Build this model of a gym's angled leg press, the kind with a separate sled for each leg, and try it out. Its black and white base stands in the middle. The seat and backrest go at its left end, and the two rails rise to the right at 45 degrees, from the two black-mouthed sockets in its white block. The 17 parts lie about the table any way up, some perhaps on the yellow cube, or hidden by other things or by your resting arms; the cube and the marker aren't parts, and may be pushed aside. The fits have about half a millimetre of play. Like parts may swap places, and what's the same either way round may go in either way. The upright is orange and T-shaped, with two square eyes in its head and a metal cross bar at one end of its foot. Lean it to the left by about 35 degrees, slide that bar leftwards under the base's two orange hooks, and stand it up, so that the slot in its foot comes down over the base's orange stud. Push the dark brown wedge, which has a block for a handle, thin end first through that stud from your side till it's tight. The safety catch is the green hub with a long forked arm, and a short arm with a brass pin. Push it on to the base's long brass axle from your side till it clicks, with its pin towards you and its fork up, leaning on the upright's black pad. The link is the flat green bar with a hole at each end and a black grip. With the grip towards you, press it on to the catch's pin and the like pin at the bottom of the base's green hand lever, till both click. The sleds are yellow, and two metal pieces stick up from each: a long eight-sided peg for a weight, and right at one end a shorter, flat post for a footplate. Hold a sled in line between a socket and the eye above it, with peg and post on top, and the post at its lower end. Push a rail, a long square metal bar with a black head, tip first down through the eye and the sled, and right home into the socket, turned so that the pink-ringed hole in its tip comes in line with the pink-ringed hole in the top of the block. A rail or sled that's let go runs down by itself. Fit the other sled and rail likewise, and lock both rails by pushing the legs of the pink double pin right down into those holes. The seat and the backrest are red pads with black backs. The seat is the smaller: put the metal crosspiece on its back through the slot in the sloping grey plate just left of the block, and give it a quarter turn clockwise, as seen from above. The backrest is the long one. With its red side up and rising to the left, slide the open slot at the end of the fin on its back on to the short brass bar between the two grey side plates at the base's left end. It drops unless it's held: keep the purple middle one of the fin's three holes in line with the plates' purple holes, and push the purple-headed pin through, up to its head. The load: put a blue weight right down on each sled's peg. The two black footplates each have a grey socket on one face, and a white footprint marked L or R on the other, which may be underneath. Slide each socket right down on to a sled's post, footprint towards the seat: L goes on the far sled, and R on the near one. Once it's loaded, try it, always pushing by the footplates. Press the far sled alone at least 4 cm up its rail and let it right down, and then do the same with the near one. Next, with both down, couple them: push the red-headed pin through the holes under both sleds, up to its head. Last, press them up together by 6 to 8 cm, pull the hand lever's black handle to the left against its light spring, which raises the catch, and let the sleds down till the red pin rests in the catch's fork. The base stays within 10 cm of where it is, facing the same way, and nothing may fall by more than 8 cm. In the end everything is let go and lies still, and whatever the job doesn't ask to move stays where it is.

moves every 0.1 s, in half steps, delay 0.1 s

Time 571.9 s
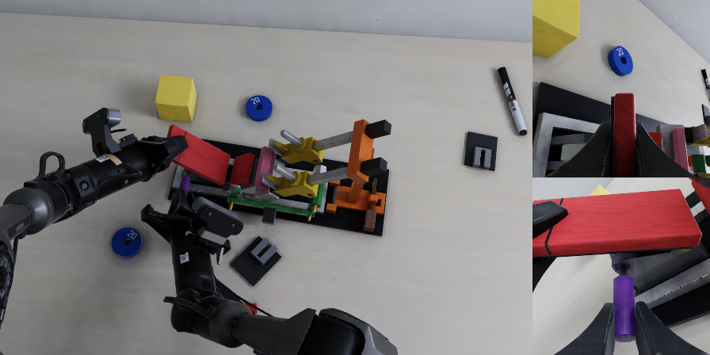C566 R467726340480536591569571487014 L465712357563548561566426490014

R504498518
R506498517
R506498517
R504498518
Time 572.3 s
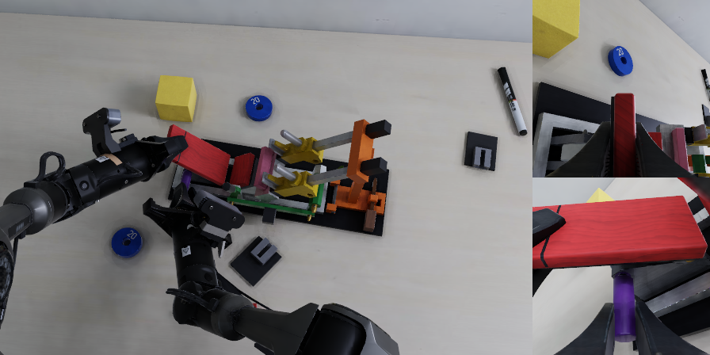C566 R467726342480536591569571487014 L465712357563548561566426490014

R504498518
R500500500
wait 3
R500498500 L498492502502500500490
R498496496 L496484504506500499490
R498496496500500500514 L496484504504500500514
R498496496500500500511 L496486504504500500510
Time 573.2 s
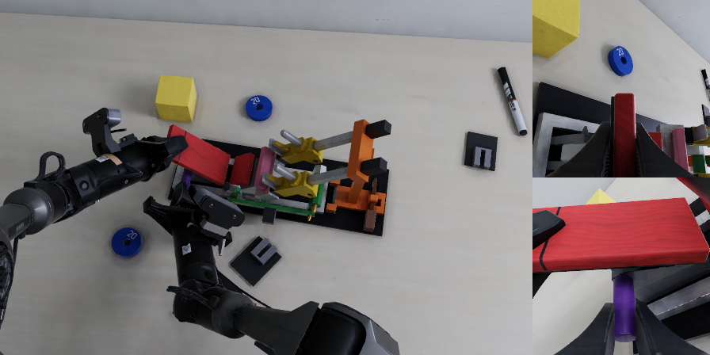C566 R467726343480536591569571487015 L465712357563548561566426490015

R498496496500500500508 L496486504504500500507
R500498496 L496490500
L494492501
L494492501
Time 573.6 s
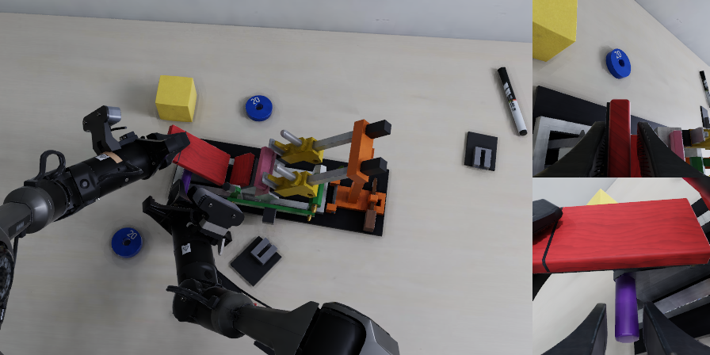C566 R467726343480536591569571488024 L465711357563547562566426489023

R502494484 L487488489
R505490473 L478486481
R509490471 L477484477500500500500
R508486469 L477484477
R509484473 L481484478
R509484475 L481486478
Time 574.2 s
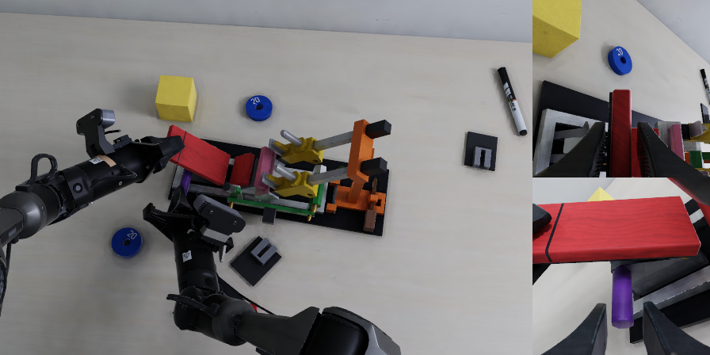C566 R468725340480536591570570488024 L463710355563548561567426490023

R511486477 L481486478500502500500
R510488483 L486486482
R508488483 L486486484
R508488481 L486488482
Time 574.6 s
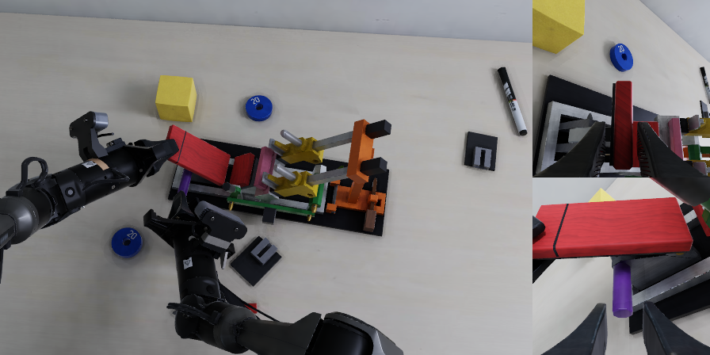C566 R468724337480536591570570488024 L461709353563549561567426490023

R508490485 L488490485
R507492489 L490490487
R507492493 L493492491
R507492493 L495492491
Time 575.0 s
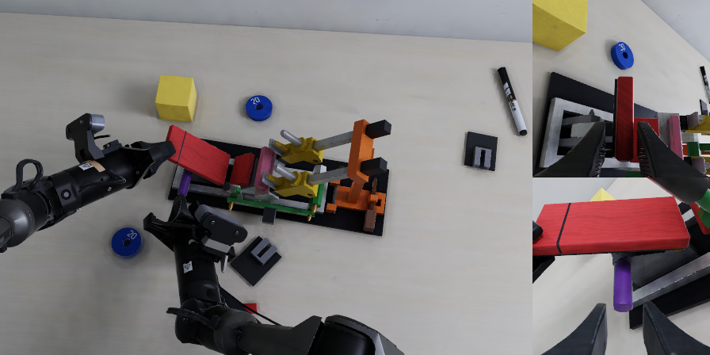C566 R468723336480536591570570488024 L460709352563549561567426491023

R507492493 L495492493
R505492493 L495492493
R505492495 L495490493
R504494496 L495492493
R504496496 L495492493
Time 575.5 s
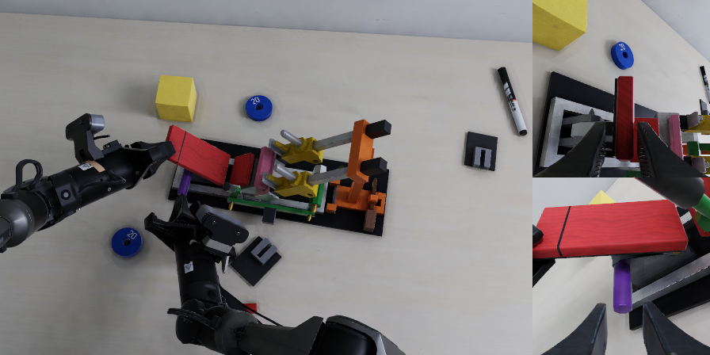C566 R469723336480536591570570488024 L460709352563549561567426491023

R504496496 L495490493
R504496496 L495492493
R504496496 L495492493
R504496496 L495492493
R502496498 L495492493
L495492493
L495492495
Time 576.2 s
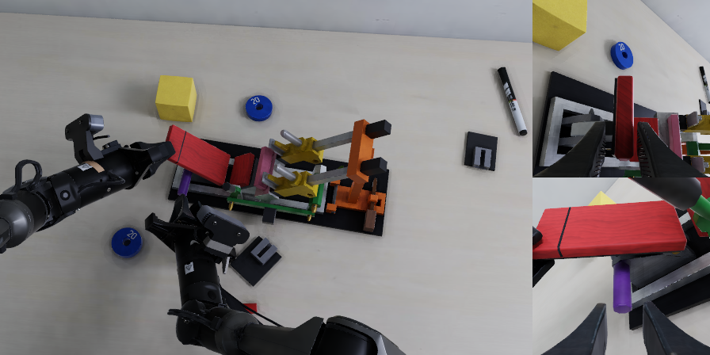C566 R469723335480536591570571487024 L460709352563549561567426491023

L498494496
L500498496
L500498498
hold
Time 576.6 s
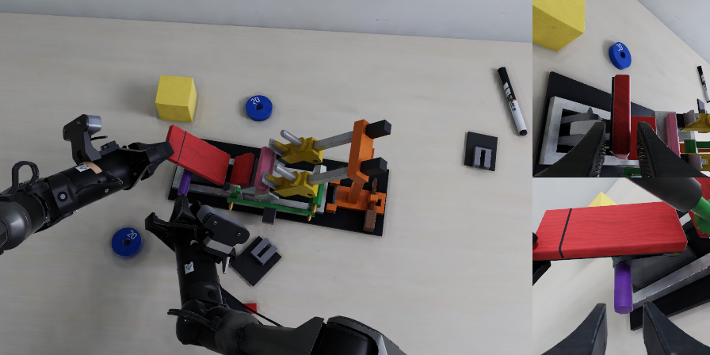C566 R469722335480536591569571487024 L460708351563548561566426490023

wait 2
R515490488498494496500 L493496491501494506500
R530480480495490493500 L486494484501488512500
R545470469493484491500 L472498471502480520500
R550466462492480487500 L466502464501476524500
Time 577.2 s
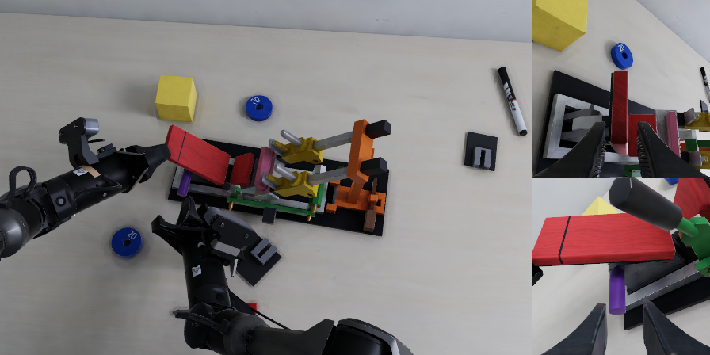C566 R473720333480537590571569488024 L458707349560550563569428491023

R544472467493480489500 L466504468501478522500
R547468470496478486500 L466516466495478523540
R551464472500476484500 L467526462491478523540
R551462472504474483500 L469532459489478523532
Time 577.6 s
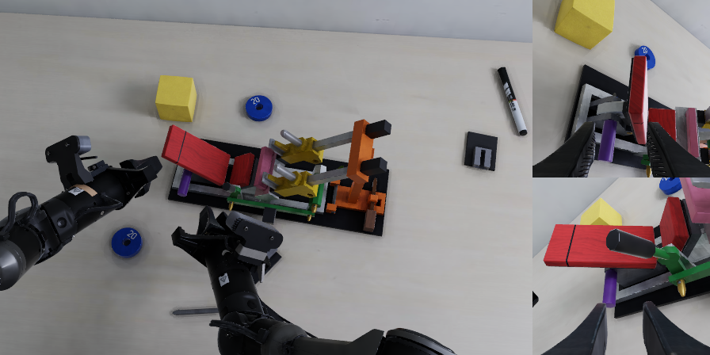C566 R482713326473541587576565493024 L454707343546556569578437499047

R556460477506474483500 L471542461485478524514
R560460483508474481500 L477548460479480523505
R561462487508476481500 L479550462478482521500
R564464492510478481500 L486540469482484514500
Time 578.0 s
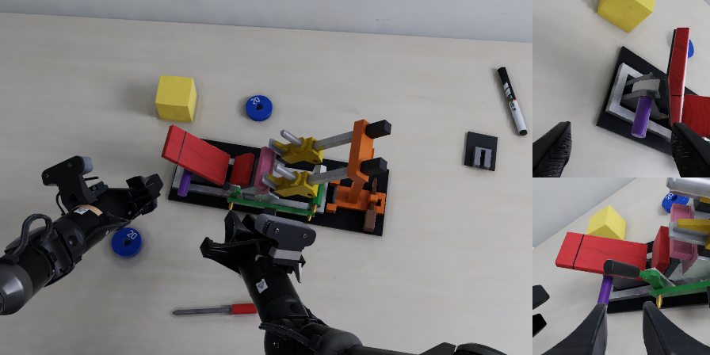C566 R492705323465541584580559504024 L450713336532566568584448512069

R568464494510478481500 L491530479485488510500
R560470497510482481500 L494522485489492507500
R558466495512484482500 L468528484486488518500
R556462493514486482500 L443536481481480526500
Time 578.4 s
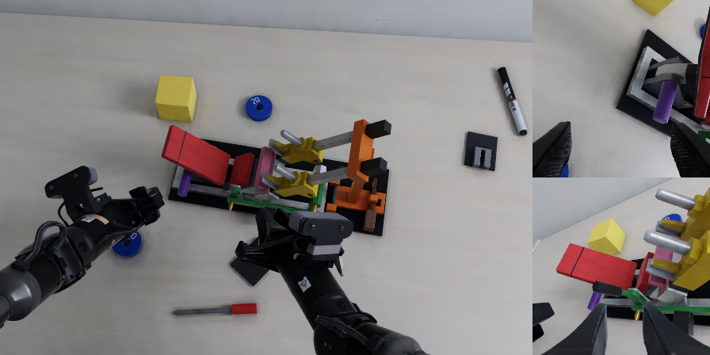C566 R503698322460539583584553515024 L449717332524573564586454520069

R540472495511490487500 L448530482483482524500
R532478494511492489500 L465530480480484520500
R531478492511492489500 L481530478478486519500
R524486495509494491500 L490522485484490514500
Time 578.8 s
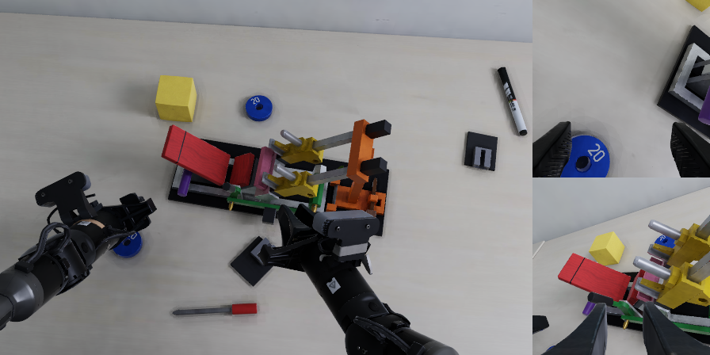C566 R510692321458535584585548523024 L443721329510580559589466531069

R518490496507494491500 L487524479478488519500
R514494498505494491500 L485526476475488523500
R512496499503496492500 L487524479476490521500
R506500499501496494500 L491522477474492521500
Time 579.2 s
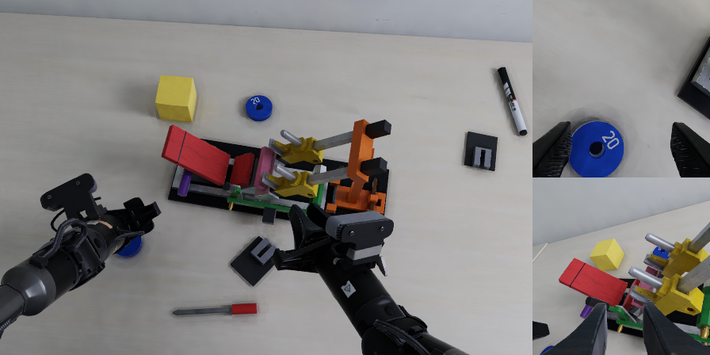C566 R513689320457533584585545526024 L442723326500586551590477538069

R502504500501498494500 L497518476476494519500
R500506502 L499516478478496517500
R500506502 L499514478480496515500
R500506502 L501512478480498515500
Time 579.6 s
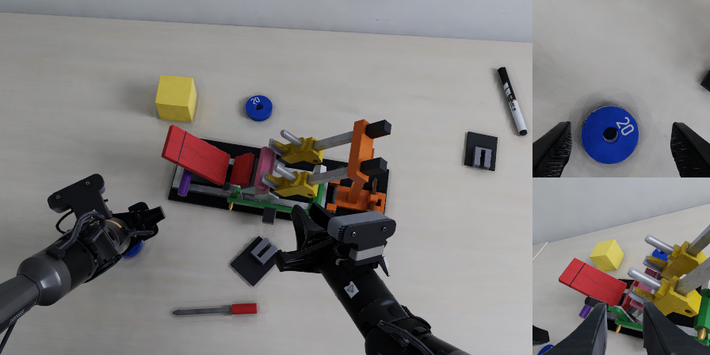C566 R514689320457533584586543527024 L442725324492590542590488542069

R500506502 L502510480481498512500
R500506502 L502510482483498510500
R500504502 L502510482485500510500
R500504502 L500508486489500507500
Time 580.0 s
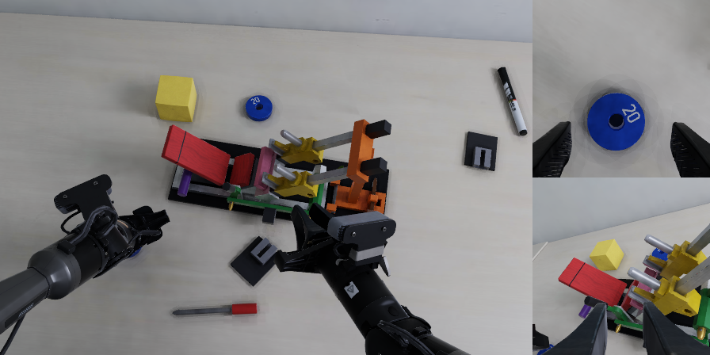C566 R514689320457533584586543527024 L442726321488593535590496543069

R500504502 L499508490493500505500
R500504502 L497508494495498505500
R500504502 L497508494495498505500
R500504502 L497506494495498505500
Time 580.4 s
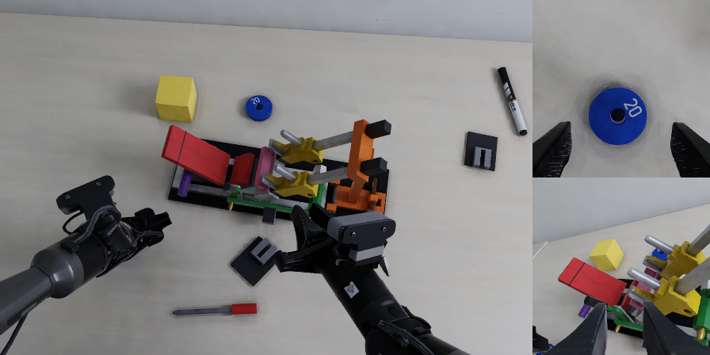C566 R514689320457533584586543528024 L443726320487593534590497543069

R500504502 L497506494495500505500
R500504502 L498506496495500505500
R500504502 L498506496494498503500
L498506496
L497506494494498503500
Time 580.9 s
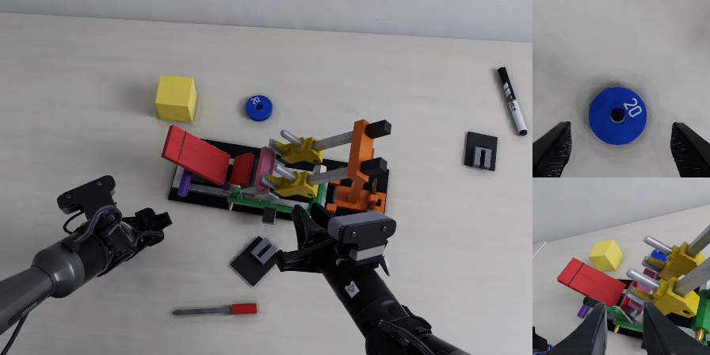C566 R514689320457533584586543528024 L443726320487593534590498543069

R498504500 L497506494495500505500
R498504500 L497506494496500504500
R498504500 L496506496496498504500
R498504500 L496506496496498504500
L496506496496500504500
R498504500 L496506496495500505500
R498504500 L496506496495500505500
L496506496496500504500
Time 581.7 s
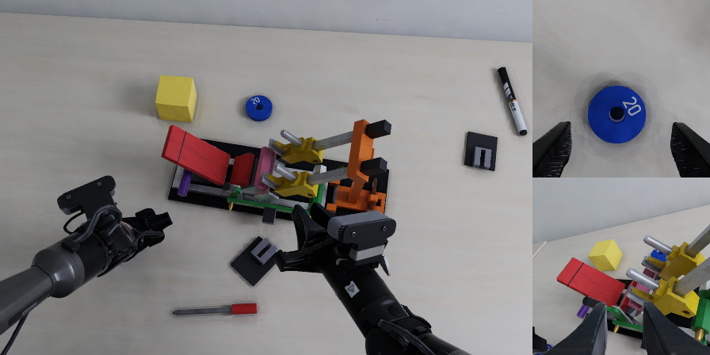C566 R514689320457533584586542528024 L443726320487593533590497543069

L495506495496498504500
L495506495496498504500
L496506496496500504500
L495506495495500505500
L495506495495500505500
L495508495495498505500
L496506496496498504500
L496506496
L495506495
L493506495
L494506497
L494506497
L493506495
L495506495
L496506496
L494506497
L493506495
L494506497
L494506497
L495506495
L495506495
L496506496
L494506497
L493506495
L494506497
L496506496
L493506495
L493506495
L494506497
L494506497
L493506495
L495506495
L495506495
L494506497
L494506497
L494506497
L492522501
L490534503496500504500
L493532505
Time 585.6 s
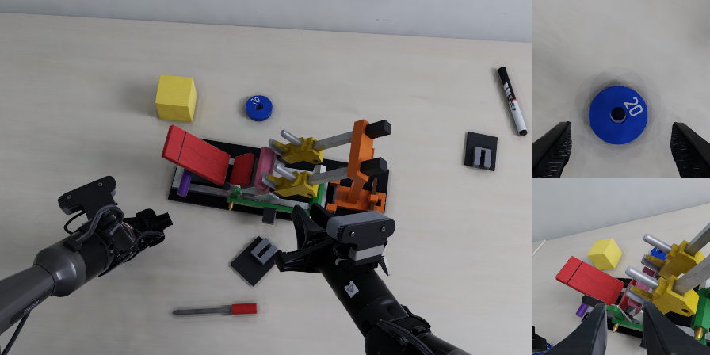C566 R514690320457533584586542528024 L443727320486593533590499543069

L493530505
L493528505
L494524503
L494522501
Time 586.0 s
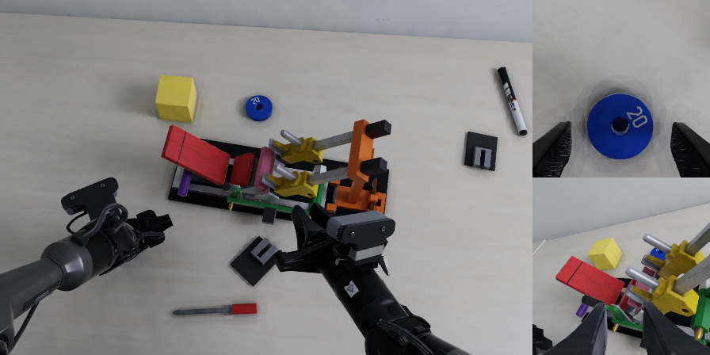C566 R514690320457533584586542528024 L442731321485593532591500542069

L494522501
L492524501
L492526501
L494524503
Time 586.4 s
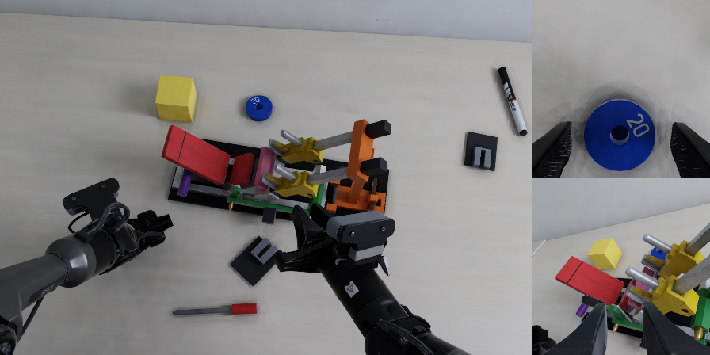C566 R514690320457533584586542528024 L442733322485593533591500542069

L494520501
L496514498
L496510496
L495508495
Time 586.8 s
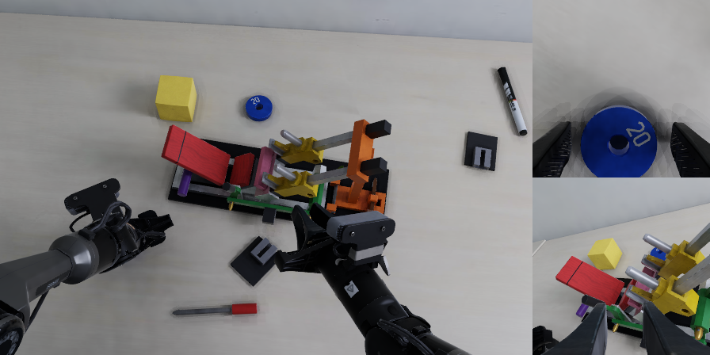C566 R514690320457533584586542528024 L441735323485593533591500542069

L495508495
L495508495
L495508495
L495508495
L496506496
L498504498
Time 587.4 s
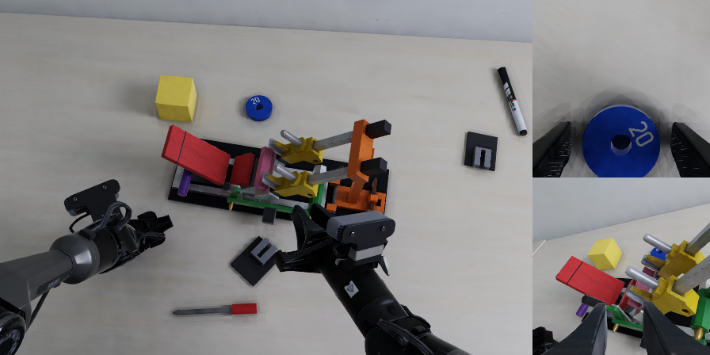C566 R514690320457533584586542528024 L441736323485593532591500542069

hold
hold
L500500498498500500460
L500500498498500500460
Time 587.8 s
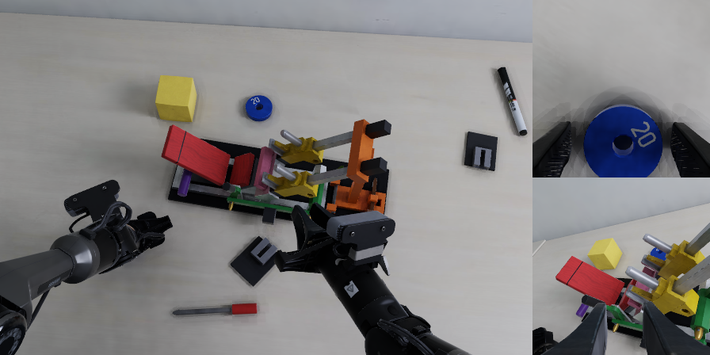C566 R514690320457533584586542528024 L441736323485594532590501543063

L500500500500500500460
L500500500500498500460
L500500500500498500460
L500500498498500500460
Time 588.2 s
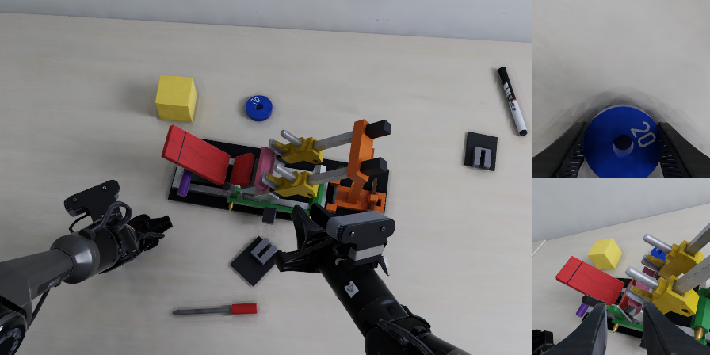C566 R514690320457533584586542528024 L441736323485594532590500543050

hold
hold
hold
hold
L500480500
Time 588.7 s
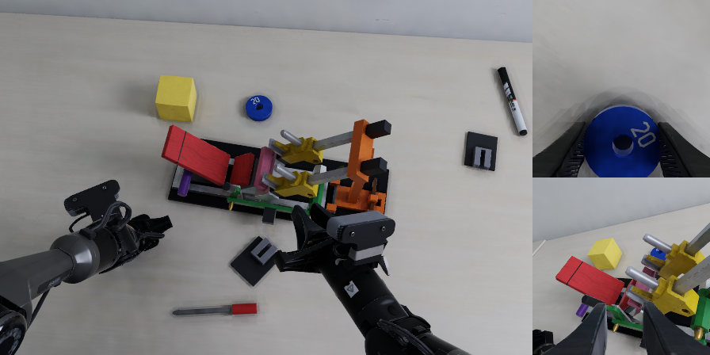C566 R514690320457533584586542528024 L441736323485594532591501542050

L500458500
L523434511501502492490
L547416525502504486490
L574404533501506476490
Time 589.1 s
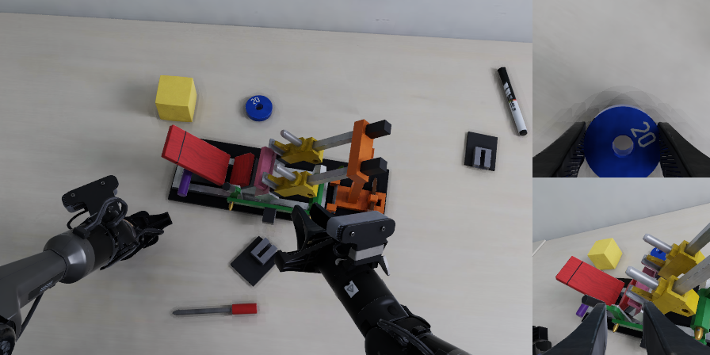C566 R514690320457533584586542528024 L442731323486594531591499542050

L591398534500508470490
L595398539500502466490
L598398543500498462490
L597400553497492460490
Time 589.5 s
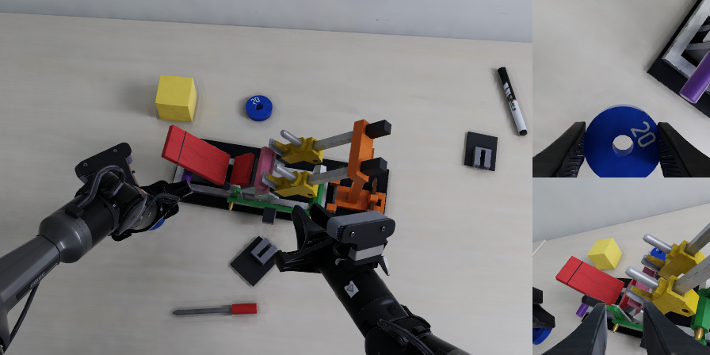C566 R514690320457533584586542528024 L455717330501595530590485542050

L596406559495490458490
L587428554492490463490
L578444547488492467490
L573454542489496471490
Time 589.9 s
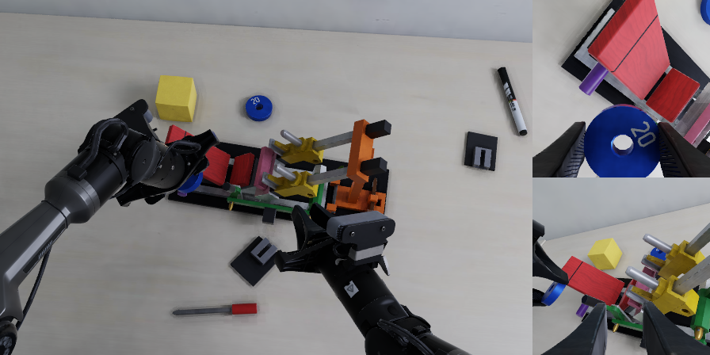C566 R514690320457533584586542528024 L471703340520594529582468548050

L551468526492498481490
L553472526494498481490
L562472531491498477490
L573468540491496473490
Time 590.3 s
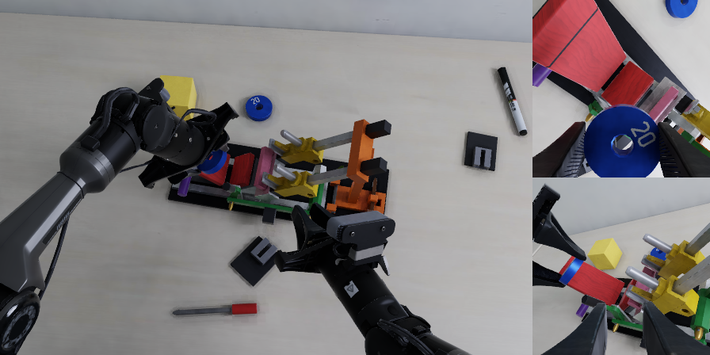C566 R514690320457533584586542528024 L480700345530592524576462552050

L577470539489496471490
L573472536489496473490
L562478529489496477490
L553480522491496479490
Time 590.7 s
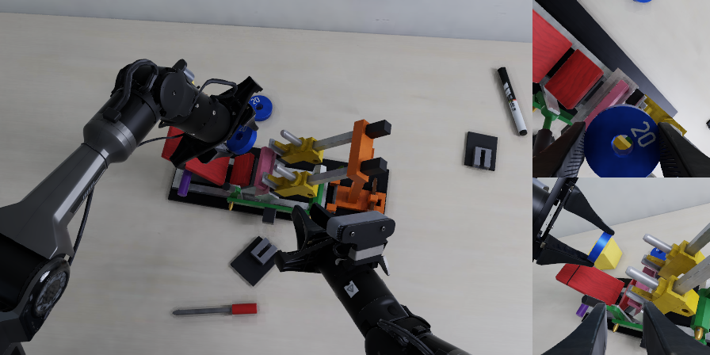C566 R514690320457533584586542528024 L491698352542589519570455556050

L544482517492496483490
L540482513494498485490
L531482508495498489490
L527484503497500490490
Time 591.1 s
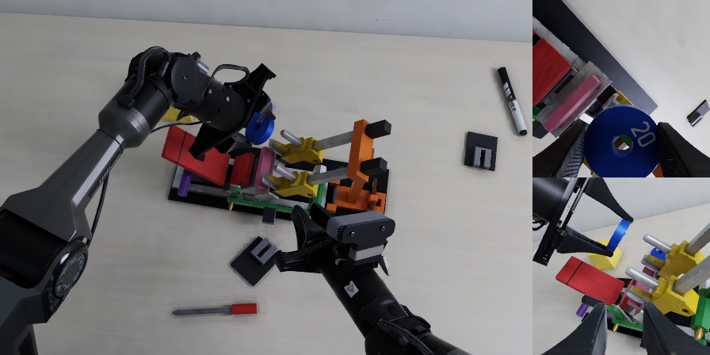C566 R514690320457533584586542528024 L498698356548586517565453560050

L524486501499500492490
L526488499499500492490
L524492499499500494490
L524492497501500494490
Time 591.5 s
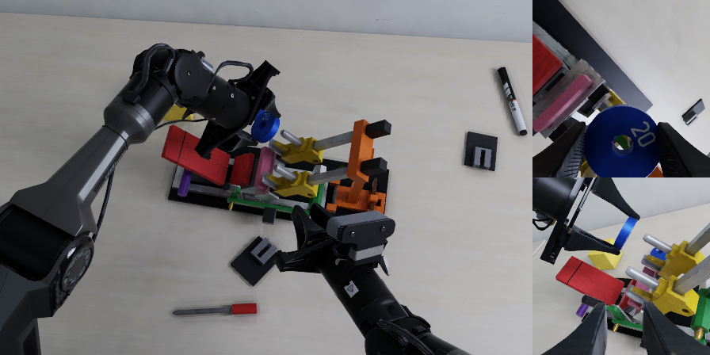C566 R514690320457533584586542528024 L499698356549586515563453561050

L524492497501500494490
L520488498503500494490
L514488500
L512486501
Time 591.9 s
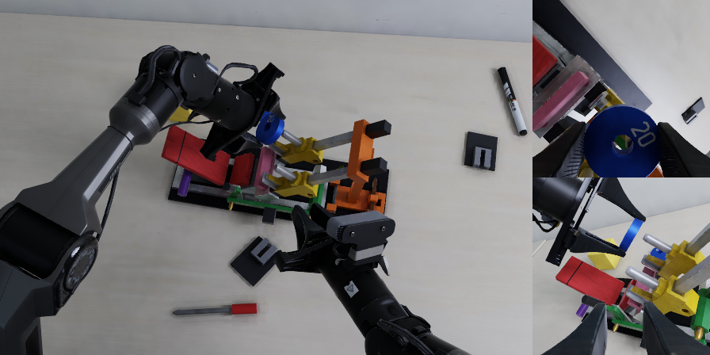C566 R514690320457533584586542528024 L501699356550585515563452561050

L510486499
L510486499
L510486499
L510486499
L510486499
L510486499
L510488499
L508488499
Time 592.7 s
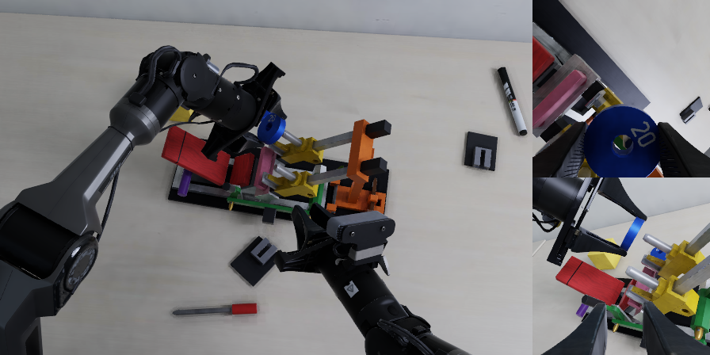C566 R514690320457533584586542528024 L502699356551585515562452562050

L504490500
L502490500
L502492500
L502492500
L502492500
L502492500
L502492500
L500492500
L500492500
L500492500
L500492500
L500492500
L500492500
L500492500
L500492500
L500492500
L502494500
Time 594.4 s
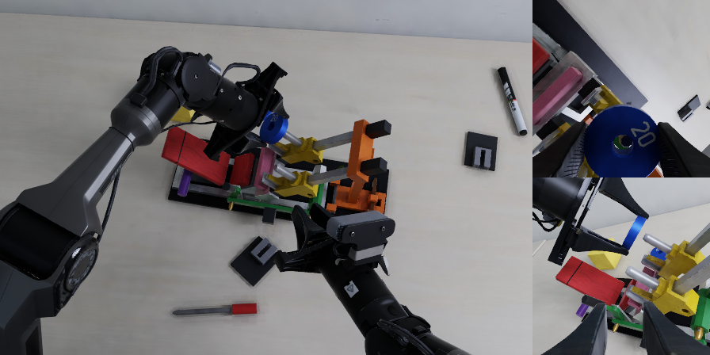C566 R514690320457533584586542528024 L502698356551584515562451561050

L502496500
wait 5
L504498500
L506500499
L508504499
L510506499
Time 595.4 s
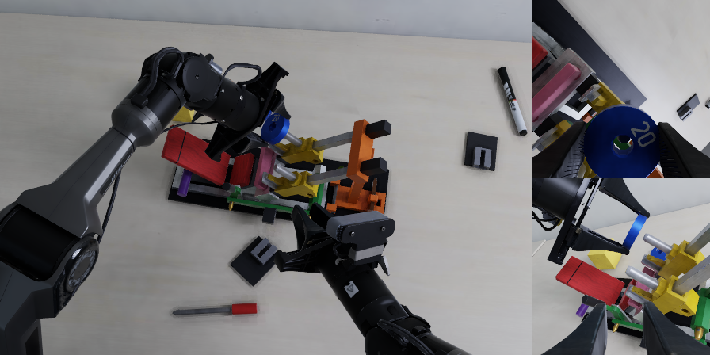C566 R514690320457533584586542528024 L503698356552584515562451561050

L506504501
L502506502
L500506504
L500506504
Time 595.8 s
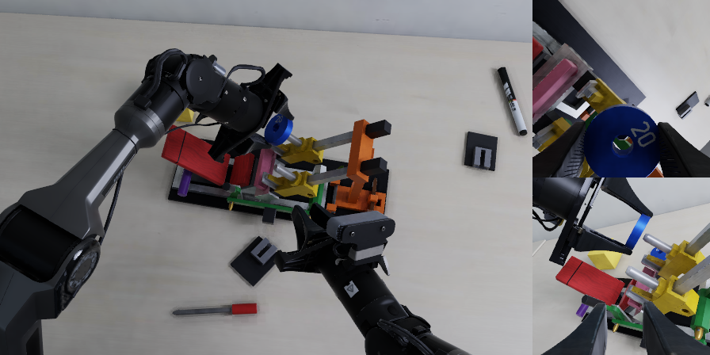C566 R514690320457533584586542528024 L504698355552584516562450561050

L500506502
L500506502
L498506502
L498506502
L498506504
L498506504
L498506504
L498506502
L498506502
L498506502
L498506502
L498506502
L498506502
L498506502
L498506502
L500506500
L500506500
L500504500
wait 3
L498504500
L498506500
L498506500
L498504500
L498504498
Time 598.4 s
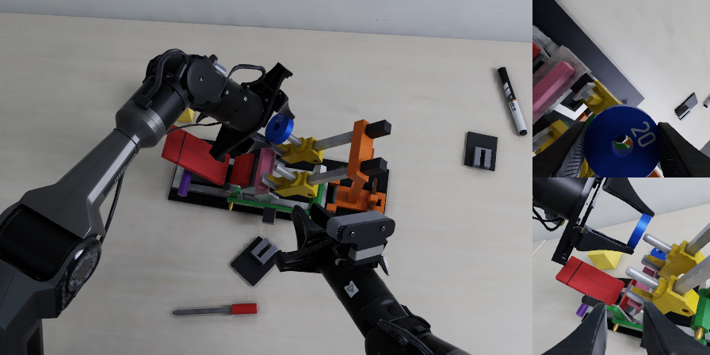C566 R514690320457533584586542528024 L505698356552584516562450561050

L498504498
L500504498
L500504496
L500504496
L500504498
L498504498
L498504498
L500504496
L500504496
L500504498
L498504498
L498504498
L500504496
L500504496
L500504498
L498504498
L498504498
L498504498
L500504496
L500504496
L500504496
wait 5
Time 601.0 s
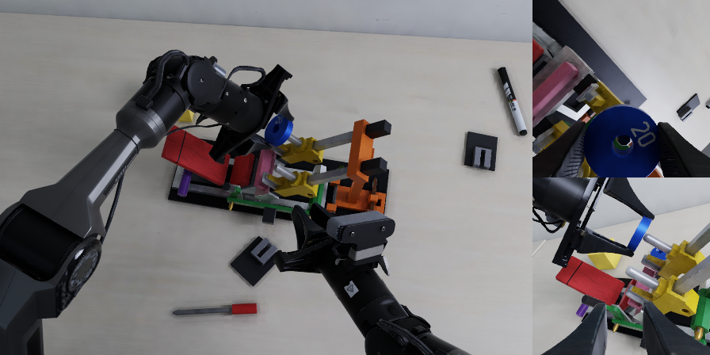C566 R514690320457533584586542528024 L504699356552584516562451561050

hold
L502500500
L504500502
L506502501
L506502501
L508504501
L508504503
L508502503
L506500503
L504498504
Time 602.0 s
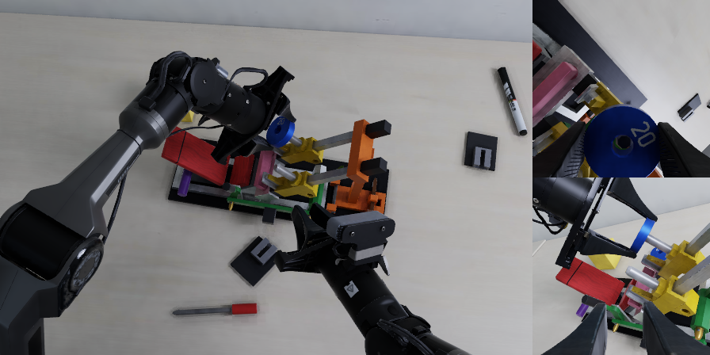C566 R514690320457533584586542528024 L505700355552584515562451561050

L502498502
L502498502
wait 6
L502502502
L504504500
L506506499
L508508499
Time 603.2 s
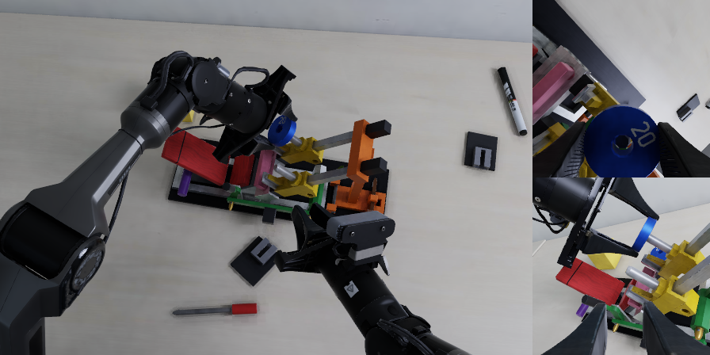C566 R514690320457533584586542528024 L506700356552584516562450561050

L508508497
L508508497
L508508497
L510510497
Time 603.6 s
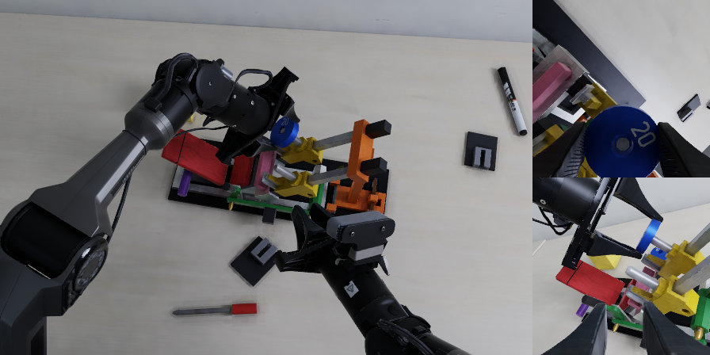C566 R514690320457533584586542528024 L507701356552584516562450561050

L511512495
L513514494
L513514494
L517518494
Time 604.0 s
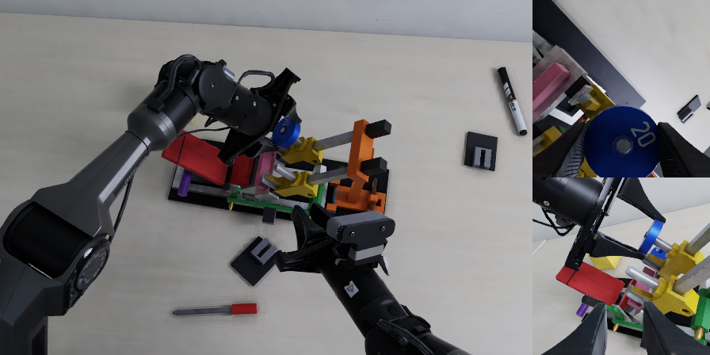C566 R514690320457533584586542528024 L507701356552584516562450561050

L521522491
L500500500
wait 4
L500500500
L502502500
L502504500
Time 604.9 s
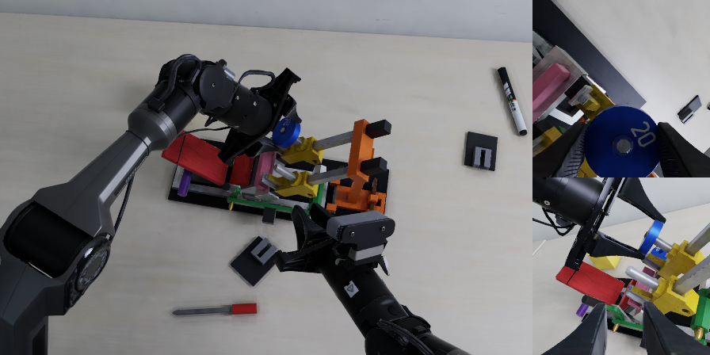C566 R514690320457533584586542528024 L507702356551584516562450561050

L504506500
L506508497
L508510497
L510512499
L514514496
L516516496
L519520494
L523524491
L523526491
L500500500
hold
L502504500
L502504500
L500498500
L496492500500500500490
L494492501
L494492501
L496492498
